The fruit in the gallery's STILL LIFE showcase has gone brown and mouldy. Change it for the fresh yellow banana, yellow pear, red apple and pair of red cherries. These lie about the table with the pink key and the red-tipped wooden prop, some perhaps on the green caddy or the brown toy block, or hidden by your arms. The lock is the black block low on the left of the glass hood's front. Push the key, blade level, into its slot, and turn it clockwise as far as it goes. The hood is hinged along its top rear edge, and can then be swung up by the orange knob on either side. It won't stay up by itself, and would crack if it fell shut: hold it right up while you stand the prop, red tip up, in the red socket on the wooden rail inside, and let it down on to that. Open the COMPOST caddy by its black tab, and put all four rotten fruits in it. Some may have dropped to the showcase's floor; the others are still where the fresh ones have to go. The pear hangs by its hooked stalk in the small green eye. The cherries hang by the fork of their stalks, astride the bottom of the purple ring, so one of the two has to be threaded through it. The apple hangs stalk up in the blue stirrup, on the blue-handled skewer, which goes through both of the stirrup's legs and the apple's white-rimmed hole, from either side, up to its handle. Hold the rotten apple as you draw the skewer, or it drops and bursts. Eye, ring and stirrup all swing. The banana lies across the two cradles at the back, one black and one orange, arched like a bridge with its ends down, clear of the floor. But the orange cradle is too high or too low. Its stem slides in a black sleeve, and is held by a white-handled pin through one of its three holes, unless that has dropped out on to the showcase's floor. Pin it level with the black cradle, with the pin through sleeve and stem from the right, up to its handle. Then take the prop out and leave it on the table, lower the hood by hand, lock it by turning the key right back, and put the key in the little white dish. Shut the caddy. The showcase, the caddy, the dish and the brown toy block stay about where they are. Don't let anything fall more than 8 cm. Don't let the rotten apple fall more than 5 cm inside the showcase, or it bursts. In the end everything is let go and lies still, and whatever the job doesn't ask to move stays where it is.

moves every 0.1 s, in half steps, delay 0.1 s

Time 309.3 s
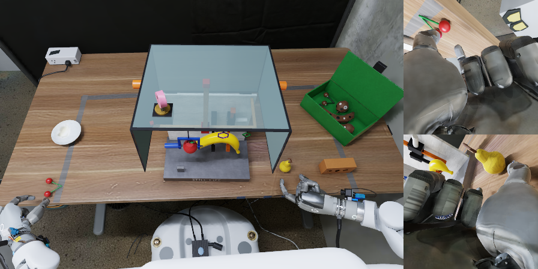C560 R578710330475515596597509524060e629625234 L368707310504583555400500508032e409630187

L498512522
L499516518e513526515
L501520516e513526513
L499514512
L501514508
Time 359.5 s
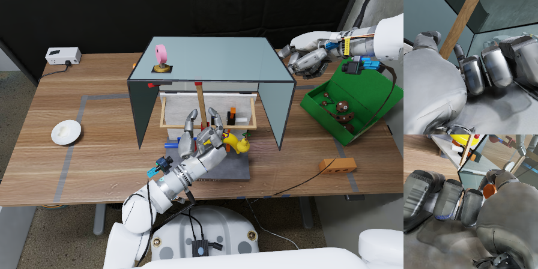C560 R542616357443573462501454411000e628610279 L500631343491448585599489504027e441660206

R505494508
R505494508
R505494508
R505494508
R505494508
R505494508
R505494508
R505494508 L502500500500500504500
R505494508 L504500500499500508500
R505494508 L504496500499502508500
R505494508 L506496500501502508500
R505494508 L504496500501500510500e504502504
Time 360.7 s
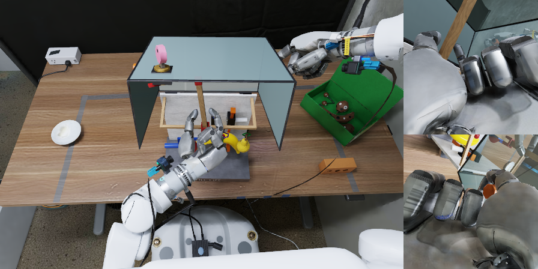C560 R542616357443573462501454411000e628610279 L501631343493448585600493504027e441660206

R505494508 L504498502501500510500e506502504
R505494508 L504494502501502508500
R505494508 L504496502501502508500
R505494508 L502494500
R505494508
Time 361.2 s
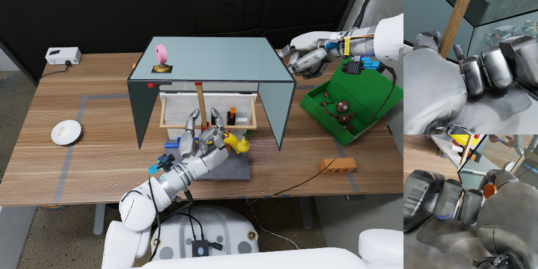C560 R542616357443573462501454411000e628610279 L502631343498447585600500503027e441661207

R505494508
R505494508
R505494508
R505494508
R505494508
R505494508
R505494508
R505494508
R505494508
R505494508
R505494508
R505494508 L500500500500500500471
R505494508 L500500500500500500471
R505494508 L500500500500500500494
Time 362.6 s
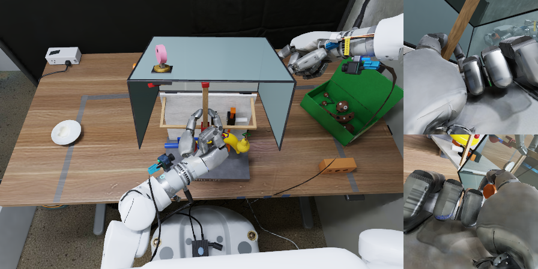C560 R542616357443573462501454411000e628610279 L502631344498447585600501503009e440661207

R505494508 L500500500500500500494
R505494508 L500500500500500500494
R505494508
R505494508
R505494508
R505494508
R505494508
R505494508
R505494508
R505494508
R505494508
R505494508
R505494508
R505494508
R505494508
R505494508 L500498500500502500494
R505494508 L500496500500506500494
R505494508 L500492498500508500494
R505494508 L500490498500508502494
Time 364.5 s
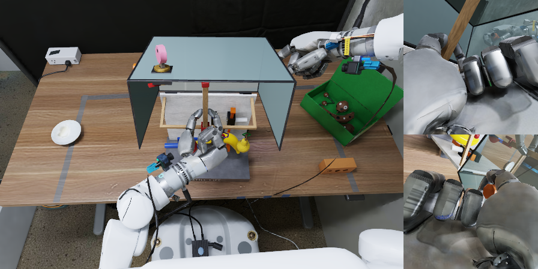C560 R542616357443573462501454411000e628610279 L502631344500447585600501501009e440661208

R505494508 L502484498
R505494508 L500478498
R505494508 L500476500
R505494508 L500480500
R505494508 L500476500
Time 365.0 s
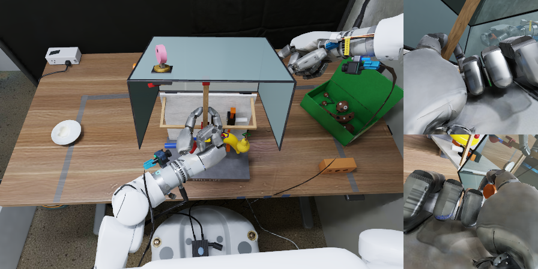C560 R542616357443573462501454411000e628610279 L502627343503447585600503498009e439662210

R505494508 L500480500
R505494508 L500478500
R505494508 L500478500
R505494508 L500486500
R505494508 L500492500e492500505
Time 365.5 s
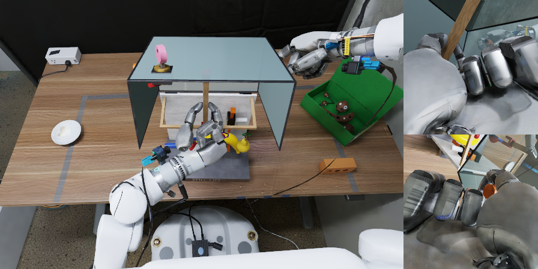C560 R542616357443573462501454411000e628610279 L502624343503447585600502498009e439662212

R505494508 Le492500503
R505494508
R505494508
R505494508
R505494508
R505494508
R505494508
R505494508
R505494508
R505494508
R505494508
R505494508 L500500476
R505494508 L499500452
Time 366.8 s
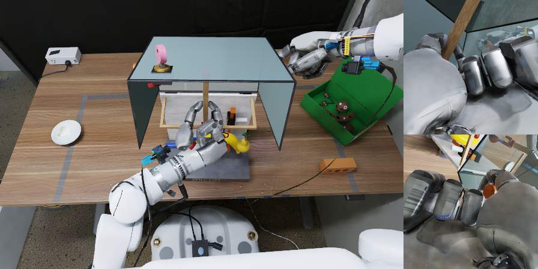C560 R542616357443573462501454411000e628610279 L502622343503447585600502498009e438662211

R505494508 L500510442502500502494
R505494508 L498518442502500506494
R505494508 L497530460509496517494
R505494508 L498534476518494525494
R505494508 L499542484520494529494
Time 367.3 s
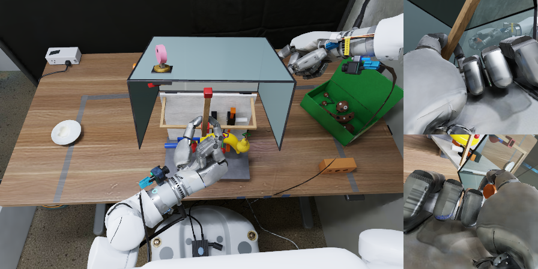C560 R542616357443573462501454411000e628610279 L501623331505440580600509500009e434655199

R505494508 L499540484520494531494
R505494508 L497540486522494530494
R505494508 L495538486522494530494
R505494508 L493542487522494530494
R505494508 L491538487524496528494
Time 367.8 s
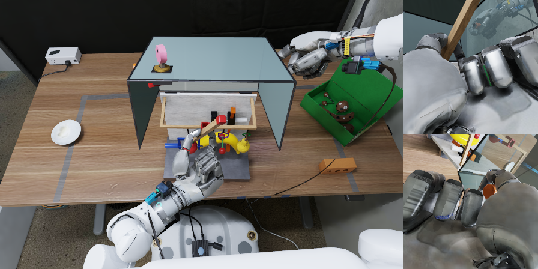C560 R542616357443573462501454411000e628610279 L500631328520426564592536513009e428651195

R505494508 L489542489524496530494
R505494508 L487542489524496530494
R505494508 L485540489524498528494
R505494508 L483542489524500528494
R505494508 L481542489524500530494
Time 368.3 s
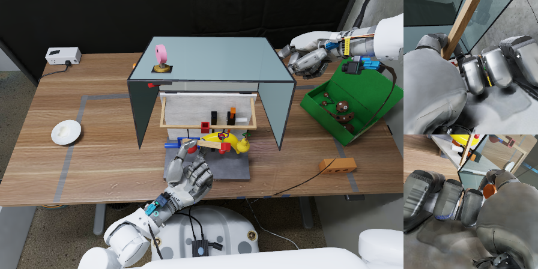C560 R542616357443573462501454411000e628610279 L497638325538419545581553527009e423648195

R505494508 L479542488524500530494
R505494508 L477540488524502530494
R505494508 L475540490524502530494
R505494508 L470540492524502530494
R505494508 L468540494524502530494
